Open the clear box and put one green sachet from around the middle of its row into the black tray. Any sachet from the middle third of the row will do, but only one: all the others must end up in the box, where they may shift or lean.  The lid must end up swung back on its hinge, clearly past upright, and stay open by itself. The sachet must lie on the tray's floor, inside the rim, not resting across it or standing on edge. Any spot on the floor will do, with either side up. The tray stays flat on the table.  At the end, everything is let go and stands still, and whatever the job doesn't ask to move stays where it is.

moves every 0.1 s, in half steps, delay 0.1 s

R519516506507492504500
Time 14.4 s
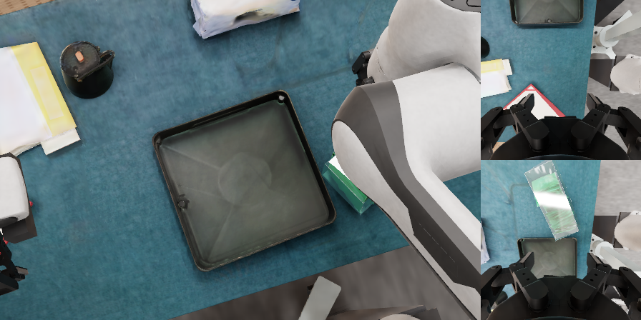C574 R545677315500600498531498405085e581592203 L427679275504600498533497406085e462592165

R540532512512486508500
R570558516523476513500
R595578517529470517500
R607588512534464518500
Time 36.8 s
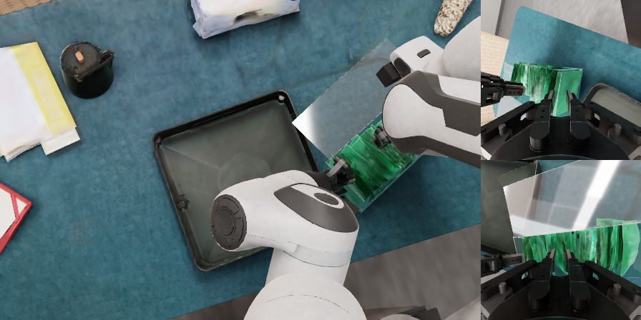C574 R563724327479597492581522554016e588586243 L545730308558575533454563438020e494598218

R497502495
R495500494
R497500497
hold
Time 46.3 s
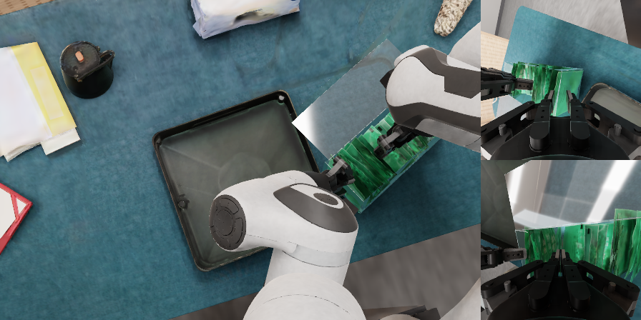C574 R562729323470594482578535553002e584586250 L545730308558575533454563438020e493598218

R501506490502546507499
R495504488493552502499
R495504490488552499499
R492504491480532490499 L501498504
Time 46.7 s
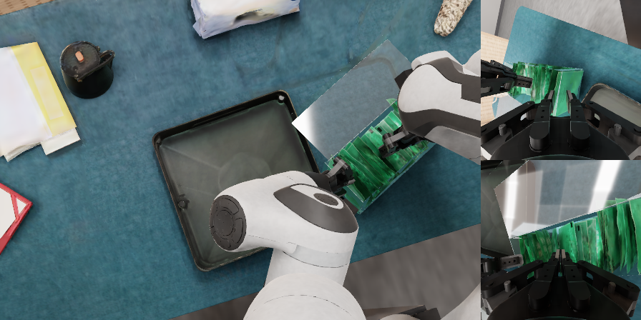C574 R564729323466593489586536537002e587586248 L545730307558575533454563438020e493598218

R490506493474514482499 L501498504
R491504495467498476499 L501498504
R492504498463488470499 L501498504
R498506501477472479499 L501498504
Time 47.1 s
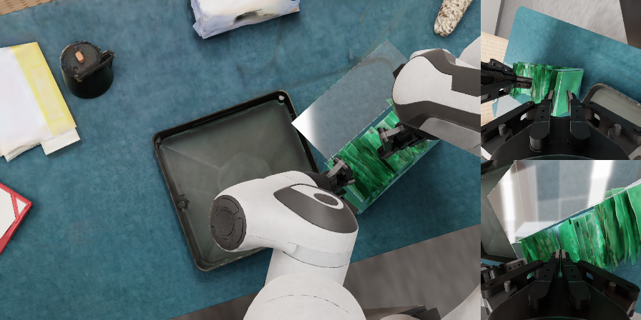C574 R563729322468593483590536527002e584586250 L545730307558575532454563438020e493598218

R502508507491460489499 L501498504
R506508508502450501499 L501498504
R507508504507446510499 L501498504
R506508500513462512499 L501498504
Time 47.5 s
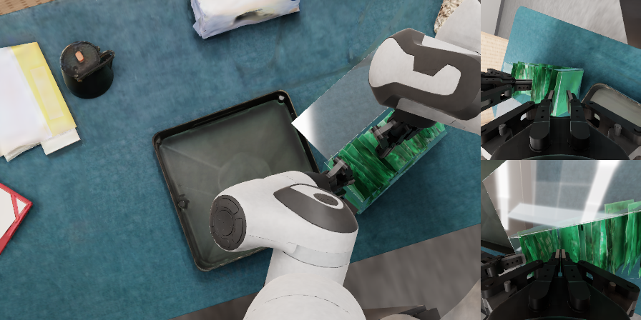C574 R563729323478593472584533543002e572586256 L545730307558575532454563438020e493598218

R503506497518476516499 L501498504
R501506496514488510499 L501498504
R500504494512496510499 L501498504
R498502493507500506499 L501498504
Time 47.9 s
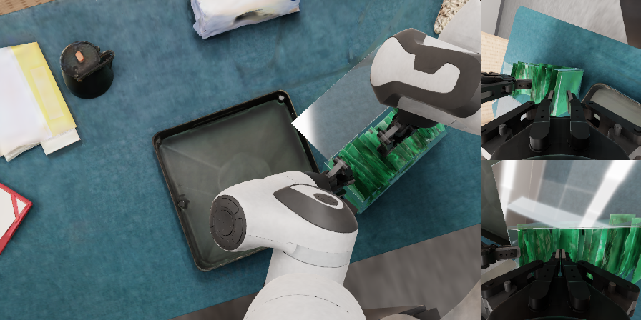C574 R564730324477594473575534556002e571587257 L545730307558575532454563438020e494598218

R495502494507502506499 L501498504
R495502494505502504499 L501498502
R495502494505502504499
R495502494
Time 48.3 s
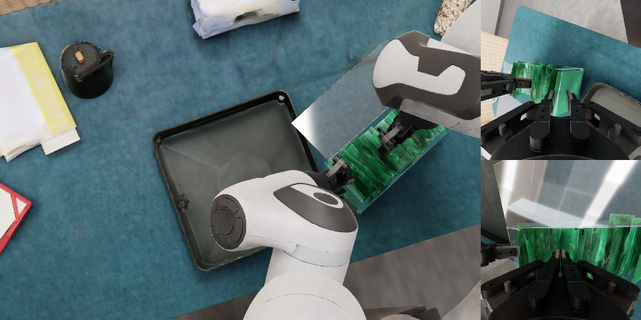C574 R564730324476594475575534557002e573586256 L545730308558575533454563438020e494598218

R495500494
R495500494
R497500495
R497502495
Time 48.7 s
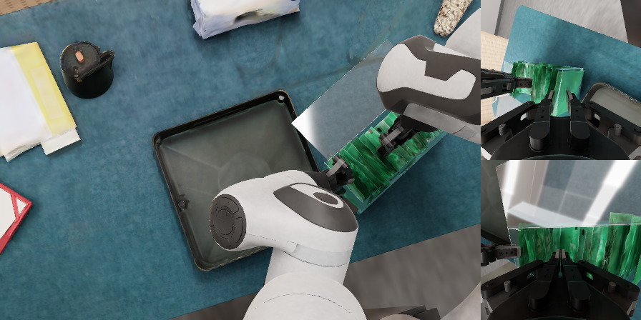C574 R563730323474594477575534556002e575586255 L545730308558575533454563438020e494598218

hold
hold
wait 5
R504502499508504507499
R505500497519508514499
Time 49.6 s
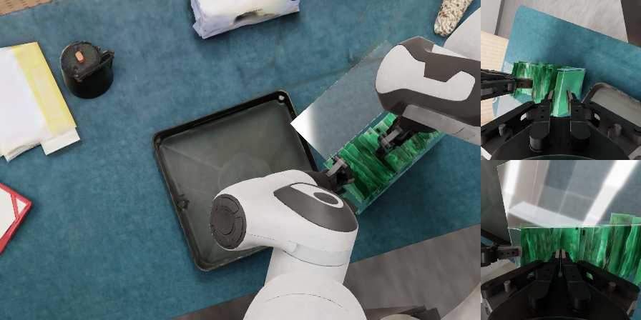C574 R563730323474594477575535557002e576586254 L545730308558575533454563438020e494598218

R505502497519508514514
R502502494515508515511
R498500493510492517509
R495502496507474521500
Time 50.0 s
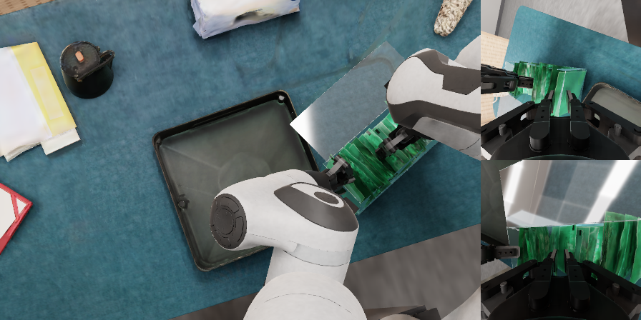C574 R563730323469594485574534558013e581586251 L545730308558575533454563438020e494598218

R497502503501462517500
R499500510495458511500
R499500512477460493500
R499502512461462478500
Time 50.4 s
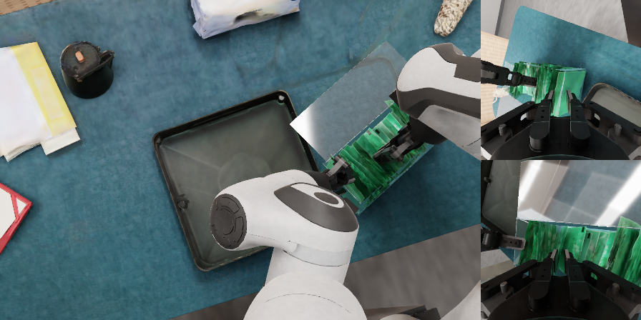C574 R563730321462591482560539570013e578586253 L545730308558575533454563438020e494598218

R499504512458482471500
R501508513461500470500
R502508513468522474500
R505506512475538480500
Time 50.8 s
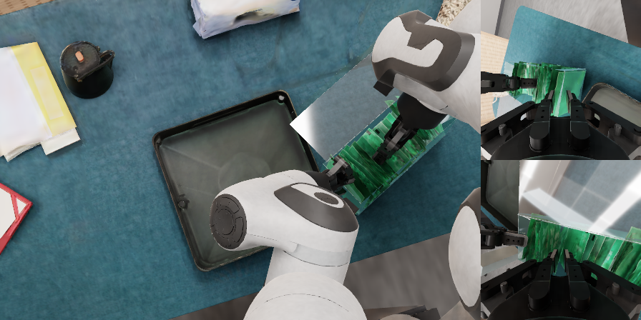C574 R562731321472589464558546568013e562588262 L545730308558575533454563438020e494598218

R505506510488540492500
R505508510500536500500
R506508508512526510500
R506510508519518514500
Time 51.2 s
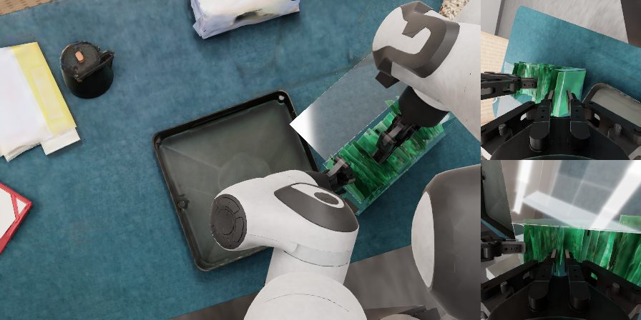C574 R562731321469588463568547556013e557590264 L545730308558575533454563438020e494598218

R502510507518512511500
R501508504513506506500
R501506504508504502500
R499506504
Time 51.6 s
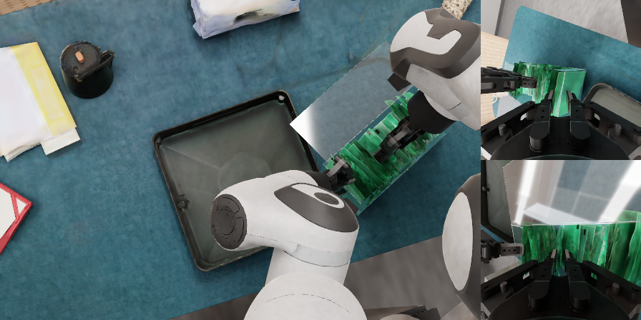C574 R563732322462588472570548554013e562589263 L545730308558575533454563438020e494598218

R501506504
R501506504
R501506504
R501506504
R501506504502500499488
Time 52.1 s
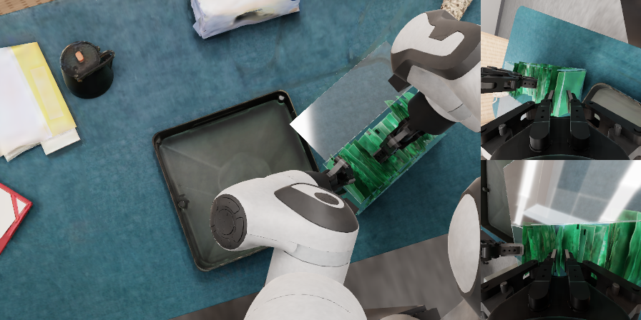C574 R563732322461588472570548554013e563589262 L545730308558575533454563438020e494598218

R501506504502500499488
R501506504502500499490
R503506505502502499493
R503506505502502499493
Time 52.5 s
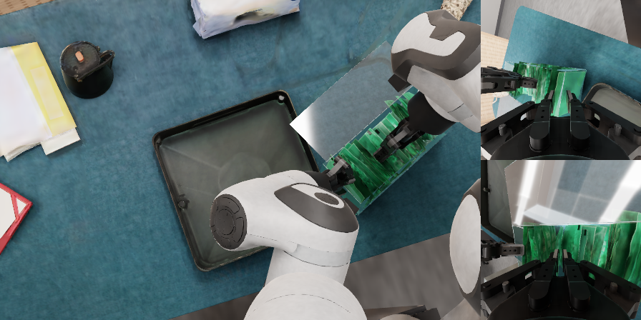C574 R563732322461588472569548554007e563588262 L545730308558575533454563438020e494598218

R503506505502500499494
R503506505
R503506505
R503506505
R503506505
R503506505
R503506505
R503506505
R503506505
R503506505
R503506505
R503506505
R503506505
R507496506
R510484509
R513474512
R516464515
R515456521 Le513504485
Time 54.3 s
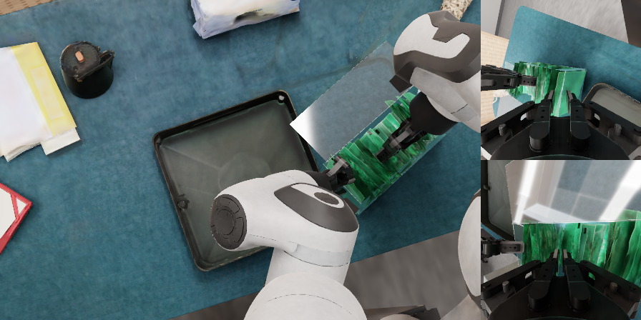C574 R564731322462588472569548555007e566588261 L545730308558575533454563438020e494598217

R512452522 Le515506484
R512450524502506501494 L493480494
R511448526502506501494 L485464487
R512448524 L471444483
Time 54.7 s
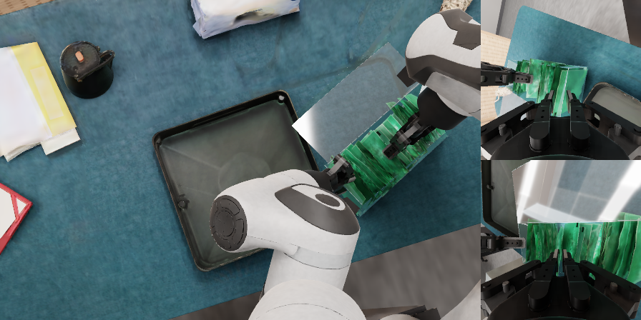C574 R566726322462588472569547555007e574587256 L545728308558574534454564438020e493597216

R514446525 L461426478496500501500
R517440526502506499494 L426418468488490505500
R518432524504504495494 L398418458481482507500
R516426523504504493494 L375426449476476510500
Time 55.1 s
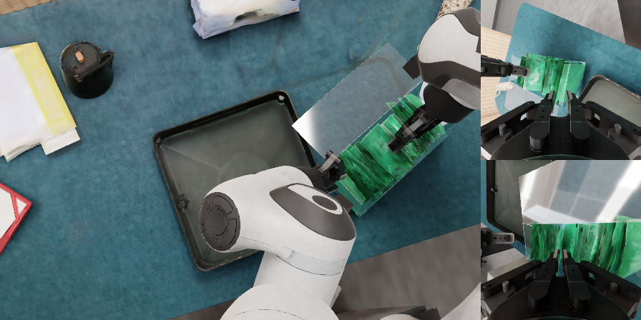C574 R567721324463589473569545556007e583586251 L538721307553578534454560435020e483593214

R511438520502504494494 L397438452480480503500
R512436516502506494494 L385438446478476504500
R516436515500504492494 L365434440476472505500
R519430514501504490494 L334424440471464513500e325486343
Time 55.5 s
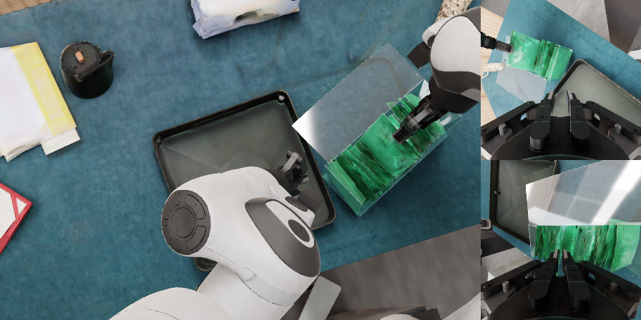C574 R567714326466591476570542557007e591587243 L522714303544584531459550424020e461586214

R521426514501504488494 L300410436470454518500e355498283
R521424514501504488494 L265398428467448526500e386512234
R521434512501504488494 L232392418463440533500e420528202
R520444510501506490494 L199390409461434543500e458544190
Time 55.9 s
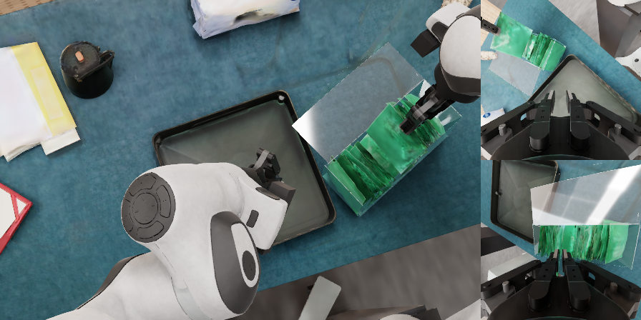C574 R568706327470593478572537559007e595588237 L511707299543587525466541415020e446585205

R519462506498506493494 L175394402460430551500e500556198
R518474503497504495494 L163400398459428557500e535562227
R518484503495504494494 L181410399461430555500e561560276
R518488503495504494494 L222418409467436549500e573552336
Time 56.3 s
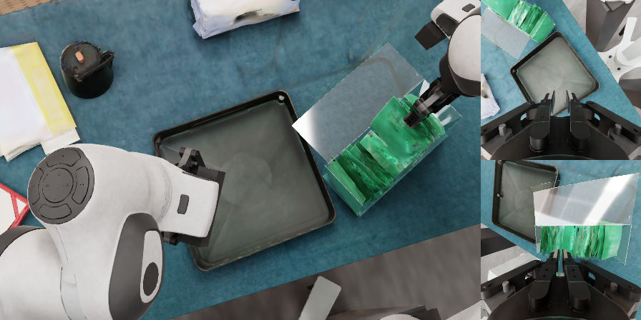C574 R568701328471594481572535559007e597588233 L486697294531594517478524406020e439587182

R518488503493504494494 L294432428475450536500
R518488503493504494494 L359446449480464527500
R515490504495504494494 L403462468481474522500
R513494506 L423470478484480518500
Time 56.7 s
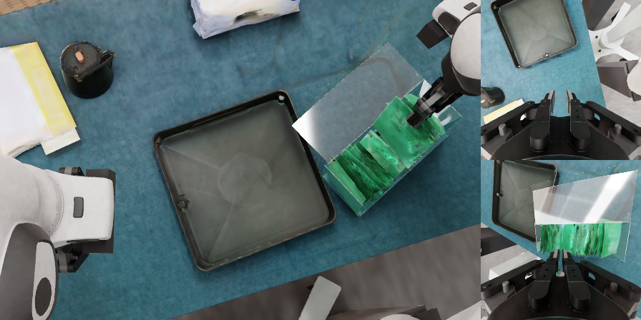C574 R569701327472594480573535559007e597588233 L450686282510599508502508400020e448594161

R507498504 L441478487487484515500
R504502501 L455484491490488514500
R502504501 L464488494490492512500
R502504501 L468490495493494510500
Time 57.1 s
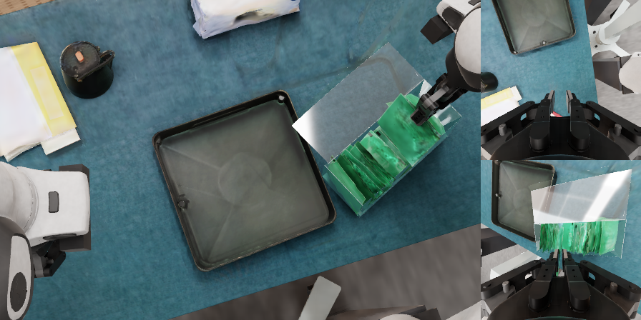C574 R570699328473594479575534557007e597588233 L441683279504600503510503401020e451594160

L474490497493496508500
L478492498493496508500
L480492498493496508500
L479494500495496509500
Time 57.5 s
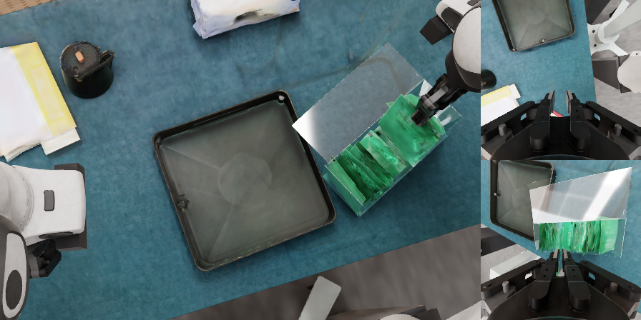C574 R570700328474594479575534557007e597588233 L440682279504600502511502401020e451594161

L479494500495498509500
L480494498495498509500
L484494499496498507500
L489496501
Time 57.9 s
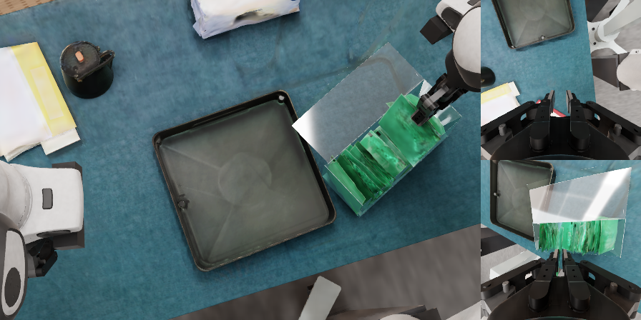C574 R571700328474594479575534557007e596588233 L439682278502600501512501401020e451593161

L496498501
hold
hold
hold
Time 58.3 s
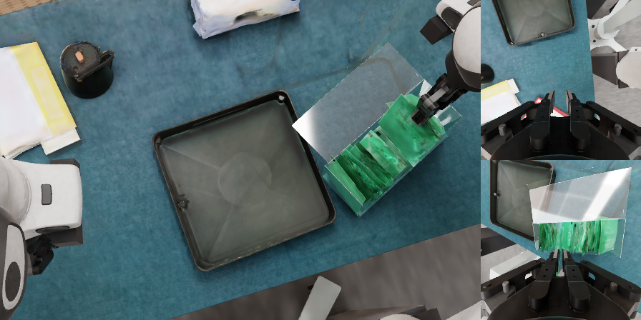C574 R571700328474594479575534557007e596588233 L438681279500600500512500401020e452593162

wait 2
R474502490498502508494
R451502482495504511494
R406504466490508520494
R370504452486512527494
R344506440482516532494
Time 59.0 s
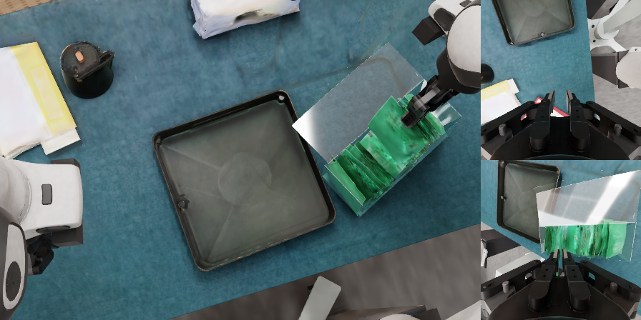C574 R564700326468592477574539555007e597588234 L438681279500600500512500401020e452593162

R333508435480518534494
R333522435482520534494
R337534438482522534494
R350556442482522532494
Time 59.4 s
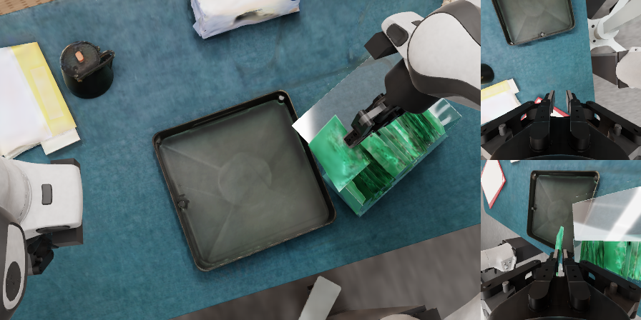C574 R540701318452583470569556546007e598589237 L438681279500600500512500401020e452593162

R364572446481522530494
R382590453484518527494
R397602462485516523494
R417604472487514517494
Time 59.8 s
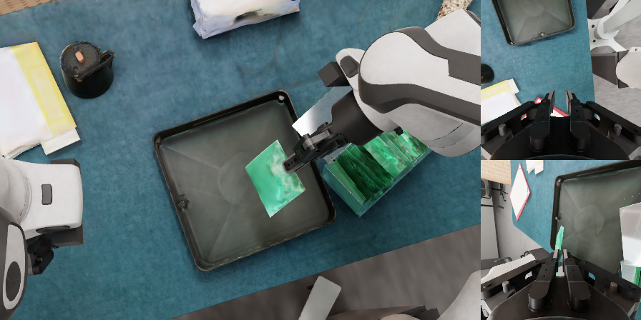C574 R518709309434568467559573533007e593588246 L438681279500600500512500401020e452593162

R433602481491512510494
R455590491497508503494
R467580507502506499494e194532505
R481582515507502492494e246548506
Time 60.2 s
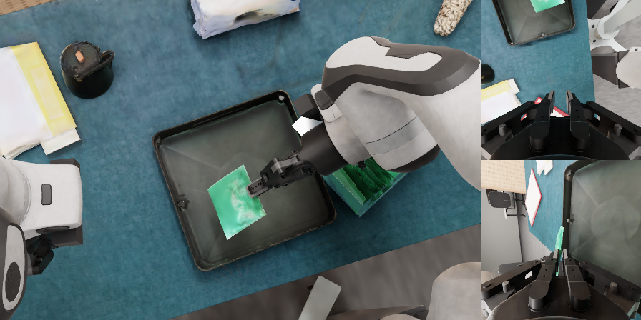C574 R505719303423555467550584521007e569587256 L438681279500600500512500401020e452593162

R491586510505498489494
R496578507502500492494
R498568508
R500558508
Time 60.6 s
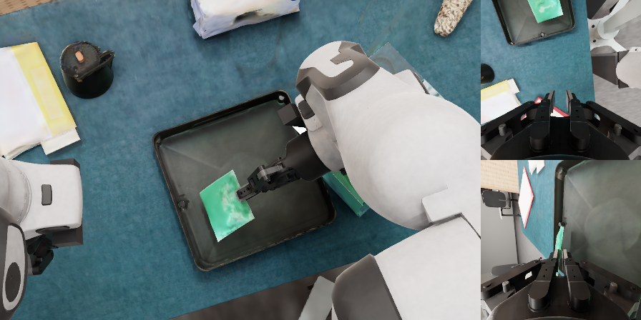C574 R501729303425558467553582524007e541592257 L438681279500600500512500401020e452593162

R500548506
R500534506
R502524507
R502514509
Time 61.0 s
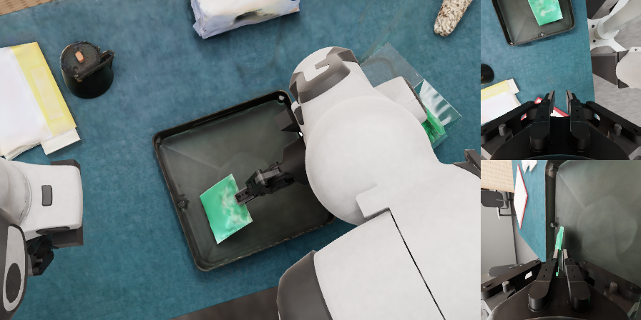C574 R500734302426559467554581524007e532597258 L438681278500600500512500401020e452593162

R502510509
R502508507
R503510505
R503510503
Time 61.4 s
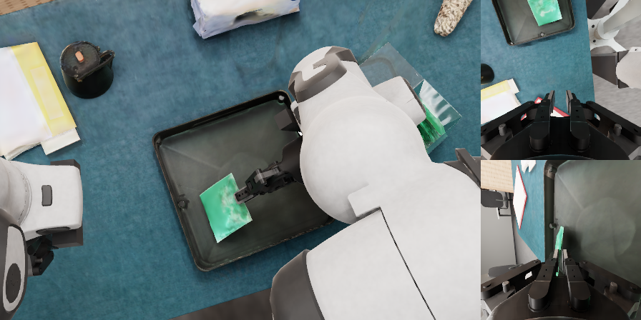C574 R500735303426559468554581524007e531598259 L438681278500600500512500401020e452593162

R501508502
R500504500
hold
hold
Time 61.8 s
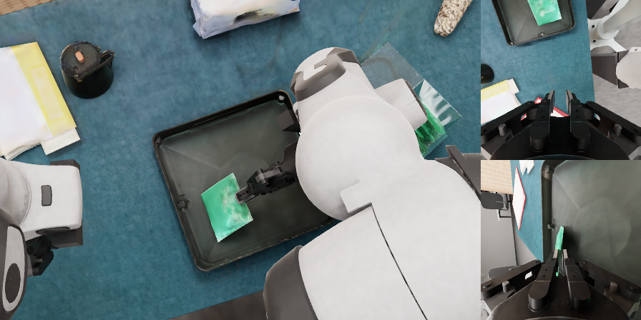C574 R501736303425559469554581523007e530599260 L438681278500600500513500401020e452593162

hold
hold
R500498500500500500519
R500498500500500500519
R500498500500500500518
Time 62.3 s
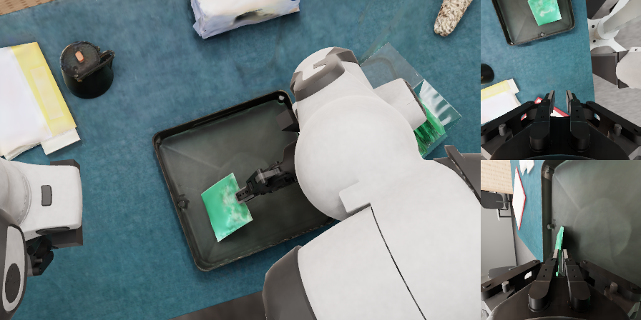C574 R501736304425559468554581523012e530599260 L438681278500600500513500401020e452593162

R500498500500500500509
hold
hold
hold
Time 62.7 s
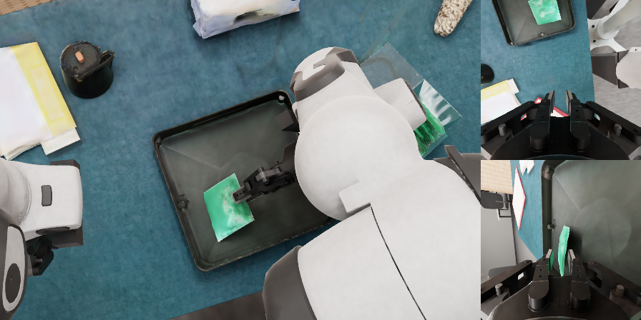C574 R501736304425559469554581523026e530599260 L438681278500600500512500401020e452593162

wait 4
R512494503500500500509
R522490509500500500509
R530480511501498496514
R535470510502498494507
R531442509504498487508
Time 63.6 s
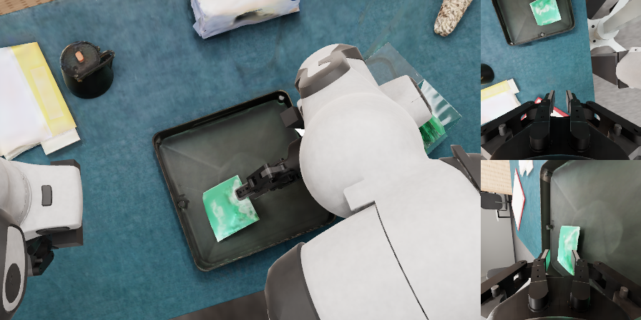C574 R503735305426560469555580524039e532597259 L438681278500600500512500401020e452593162

R526418505507500477500
R517400499507502475505e909426475
R505390489506504479500e920452465
R496390484508506488500e880480462
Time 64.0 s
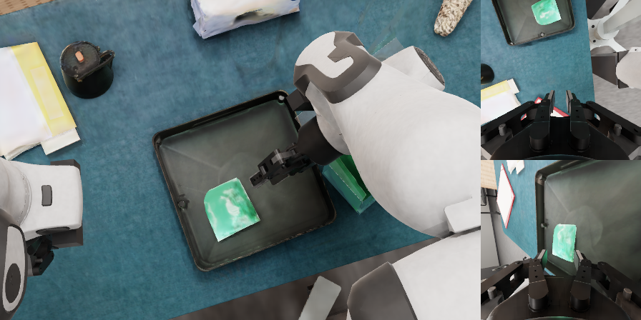C574 R512729308439573468567568528046e549590254 L438681278500600500512500401020e452593162

R477368502516508503500e822500437
R455358518522510519500
R461378520519510520500
R486432504513508512500
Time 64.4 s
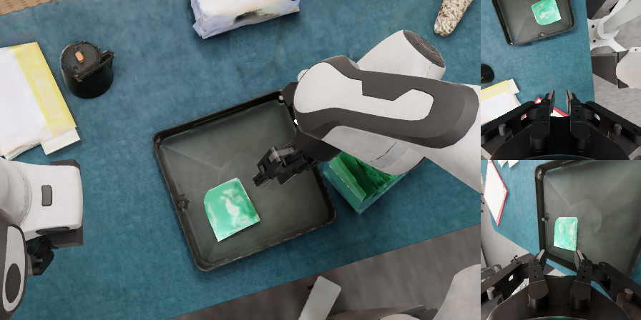C574 R512720307447579469573561530047e582586252 L438681278500600500512500401020e452593162

R500476494508504502500
R505500489
R505506491504502495500
R506506495504502495500
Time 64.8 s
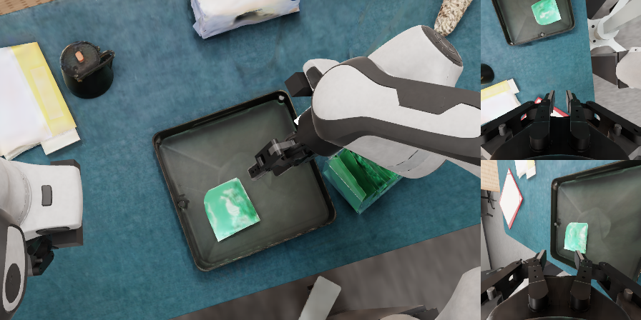C574 R510711308441576474570565531047e594588246 L438681278500600500512500401020e452593162

R505504497504504495500
R505502497
hold
hold
